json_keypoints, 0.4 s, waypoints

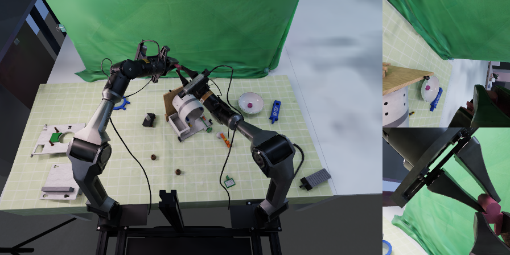R 456 31 317, 71 67 21, 60 -74 30, 19. L 476 59 337, 62 -64 -46, 25 -40 89, 13. Camera -136 -10 934, 49 0 -87, 1 -100 0
{"right": {"points": [370.5, -50.0, 292.2, 444.0, 44.9, 311.6, 467.7, 16.1, 323.4]}, "left": {"points": [401.5, 135.3, 391.7, 479.9, 52.1, 351.6, 471.8, 65.2, 322.3]}}

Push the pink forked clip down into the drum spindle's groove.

{"right": {"points": [370.0, -50.8, 292.0, 439.0, 49.6, 308.6, 471.8, 9.9, 324.9]}, "left": {"points": [401.4, 135.2, 392.0, 478.3, 54.3, 346.7, 473.0, 62.9, 327.5]}}
